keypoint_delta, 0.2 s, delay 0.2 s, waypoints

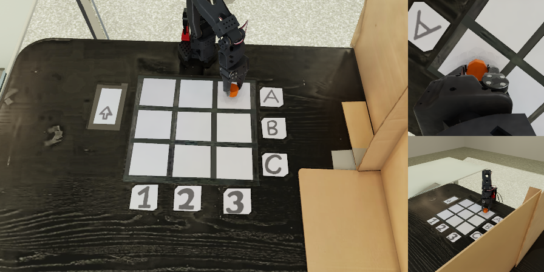R 101 763 616, 13 98 -14, -81 2 -59, 29. Camera 795, 3 85 53, 100 -3 0

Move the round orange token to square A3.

R503512501490500494511499507
